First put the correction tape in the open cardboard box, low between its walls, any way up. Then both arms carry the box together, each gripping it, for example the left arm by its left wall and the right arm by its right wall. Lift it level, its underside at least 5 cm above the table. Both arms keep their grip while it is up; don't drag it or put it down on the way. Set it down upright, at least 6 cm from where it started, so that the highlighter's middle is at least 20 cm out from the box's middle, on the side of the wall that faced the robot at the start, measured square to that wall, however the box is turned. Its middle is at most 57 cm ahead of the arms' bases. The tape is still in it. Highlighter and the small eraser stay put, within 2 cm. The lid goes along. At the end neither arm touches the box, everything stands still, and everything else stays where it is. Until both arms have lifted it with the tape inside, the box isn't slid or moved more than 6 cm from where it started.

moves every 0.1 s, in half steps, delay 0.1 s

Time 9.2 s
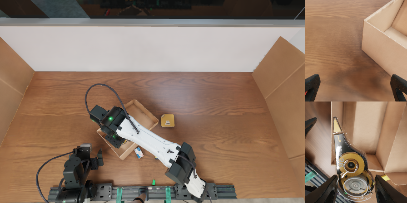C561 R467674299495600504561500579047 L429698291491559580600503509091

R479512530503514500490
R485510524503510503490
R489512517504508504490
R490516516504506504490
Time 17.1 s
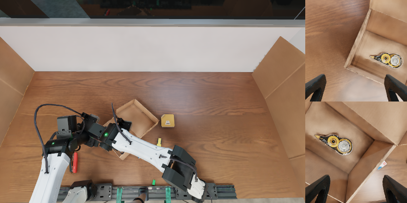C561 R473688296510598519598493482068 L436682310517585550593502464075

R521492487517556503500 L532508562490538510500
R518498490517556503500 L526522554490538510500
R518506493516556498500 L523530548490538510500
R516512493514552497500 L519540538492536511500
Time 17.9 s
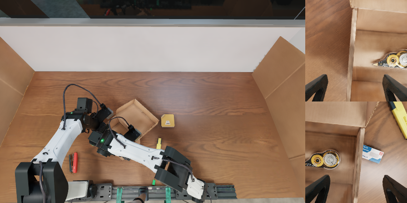C561 R477694293523595519576494436068 L442696321522594527577500437071

R501516499507510499500 L506512520506508503500
R504518499506506497500 L504516513504506501500
R504520499504504496500 L504518507
R503520497504502496500 L506522500
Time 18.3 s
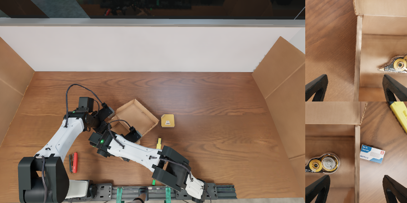C561 R478697292524595519571496430068 L442697324521593530576504435071

R503518497504502496500 L506524497
R503518497 L506526497
R503512497 L504522499
R504508499 L506516497
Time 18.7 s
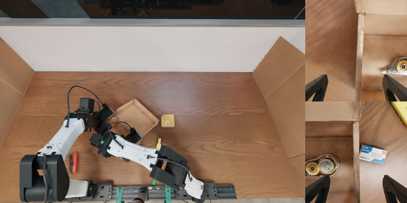C561 R478700292525595519570496428068 L442700325521593530575504434071

R504502499 L506512497
L504508499
L504508499
L504508499
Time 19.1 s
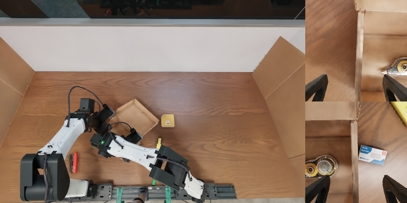C561 R478700292525595519570495428068 L442701324521593530575504434071

L504508499
L504504499
hold
hold
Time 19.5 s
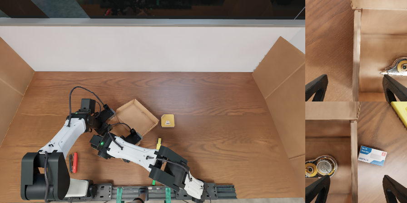C561 R478700292526594520570496429068 L442702324521593529574503433071

hold
hold
R500500497500500500482 L499500501500502500480
R500500497500498500482 L496500504500504500480
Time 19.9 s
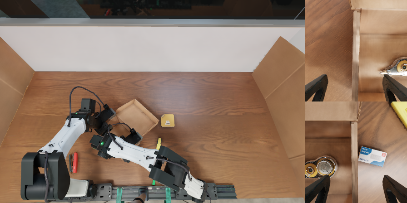C561 R478700292526594521570496429064 L442702324522593529574503433066

R500500497500498500460 L496500504500502500460
R500498500500498500460 L496496504500502500460
R499498501501500501465 L497494506501500499466
R499498501501500501484 L497492506501500499484
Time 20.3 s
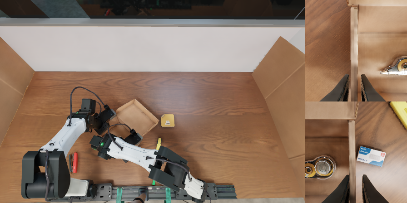C561 R478701292527594521571496429011 L442702324522594528573503432011

R501498499499500501495 L497492506
R501498499499500501495 L497492506
R501498499499500501495 L497492506
R500482503 L496478510
R499466504 L494462514
R494436511 L493430518
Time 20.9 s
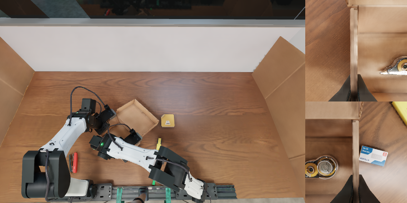C561 R478701292526594521571497429006 L442702324522594527573503431005

R494414517 L493406524506498497496
R494402517 L493390527510498499496
R493400518 L493384527513498499496
R493432516 L492414523513496499496
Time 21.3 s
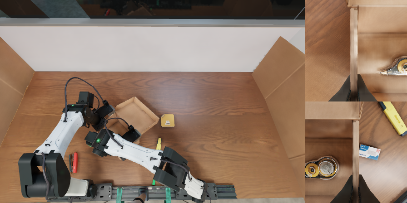C561 R477688292527594520570495429006 L442691324522595521572499430006

R492464514 L490442521516496498496
R492486509 L490470516511496500496
R492490506 L490474513511496500496
R492490506 L490474513511496500495
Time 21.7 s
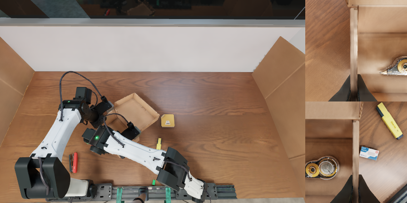C561 R477682294526594522571496429006 L442686325522595523572500430006

R493490504 L492474511510496499496
R494492503 L494476511510498499495
R496494501 L496480510508498500495
R497498497 L499486507506498500495
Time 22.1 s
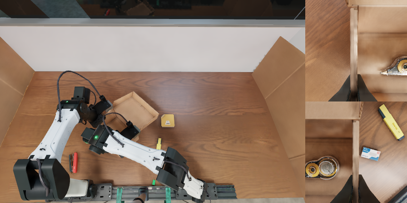C561 R477681295526594523571497430006 L441684326522594525573501431006

R499500496 L500490506
R499502496 L501496504
R499502496 L501496504
R500502494 L501496501
R500504494 L501498501
R500504494
R500504494
R500504494
R503504511497498500495 L502498516
R507504530497496500495 L502498530500496500495
R515504556499488499495 L502498547500488500495
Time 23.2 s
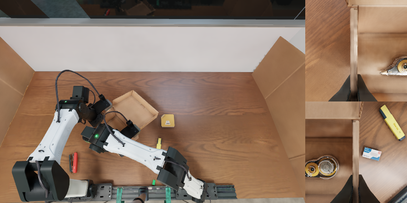C561 R476680296525594523571498430006 L441682327522594528573503432006

R523506573497480497495 L502508555497480497495
R523508559497480494495 L502512541496482496495
R524508563499476493495 L502512541494478497495
R526508571499474493495 L500512542494476497495
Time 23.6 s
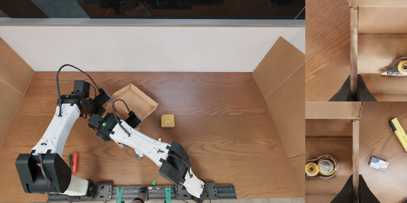C561 R478680306521595524576500435006 L441681335519593531578505437006

R529506582500470492495 L500512551494472497495
R532506587500468492495 L503514551494470497495
R529508590500468492495 L502514552494468497495
R529510590500466492495 L500518551493468499495
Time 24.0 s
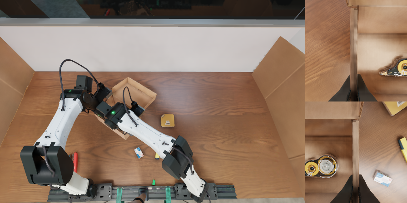C561 R481679318517595526583500445006 L441680343515593534585506447006

R527512592501466490495 L499520550493468499495
R527512592500466489495 L499520550493466499495
R526510593500466489495 L499520550493466496495
R525514595501466490495 L500522548491466497495
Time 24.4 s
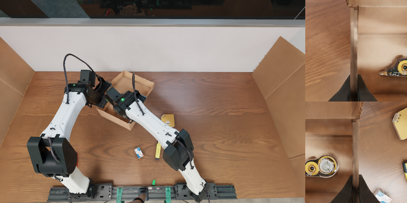C561 R484679333513595528590501457006 L441680351510593536591506460006

R525518592501466490495 L502526547493466499495
R523518582500468489495 L502528538491468497495
R522532578500468489495 L500542534491468497496
R520544579500466489495 L503554531491468497496
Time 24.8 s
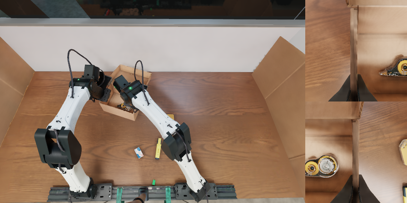C561 R486680347508595530596501471006 L441680359505592538596506473006

R522540555500474489495 L504550521491474497495
R519552541500478489495 L501562513491478497495
R514558528501484490495 L500566508494482497495
R517566520500486486495 L501576501491484497495
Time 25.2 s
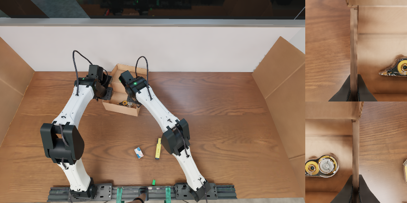C561 R487684356504595532598503481006 L441684363500592539598507483006

R521568504496488484495 L508584489486486494496
R521560498496490484495 L507576487486490494496
R521552496496492484495 L507568487489490494496
R521544493497492483495 L508560486490492493496
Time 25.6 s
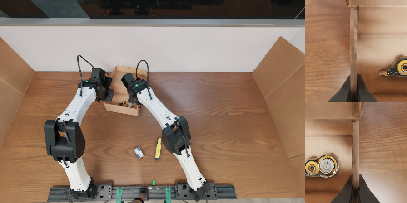C561 R487692359501595532599504484006 L440691364498592539599508486006

R520540494498494484495 L510556487490492493496
R521538493498494484495 L508554489489494494496
R523536494498496484495 L508552489491494494496
R524536493498496484495 L508552489491494494496
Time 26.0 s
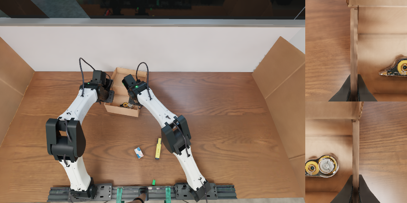C561 R487696359501595531599504485006 L440695364498592538599508487006

R523530494498496484495 L508548486491494494496
R523526491498496484495 L507542487491496494496
R521522493500496486495 L507538487491496494496
R521520493500496486495 L507536487490496496496
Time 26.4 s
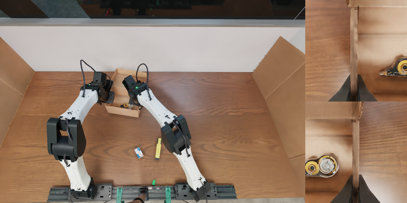C561 R487697359502595531599503485006 L441697364498592539599507487006

R523518491498496484495 L507534487490496496496
R521516493500496486495 L508532489491496494496
R518512496500496486495 L506528489491496494496
R517508497501496487495 L503520491494496497496
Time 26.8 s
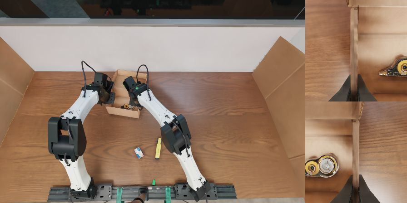C561 R488699358502595530599502485006 L441699363499593537599506487006

R511498503504496490495 L500510494497496497496
R511500503503498491495 L499506496
R509496503504498493495 L497502500
R506496503503500494495 L496500501
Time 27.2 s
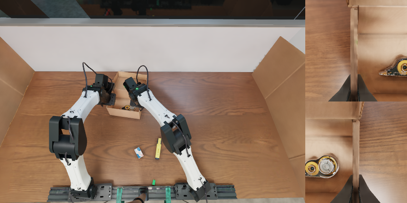C561 R489700358504595530599500487006 L442701362500594535599504488006

R506498503 L494498500
R503498503 L493498501
R501498501 L493498501
L493498501
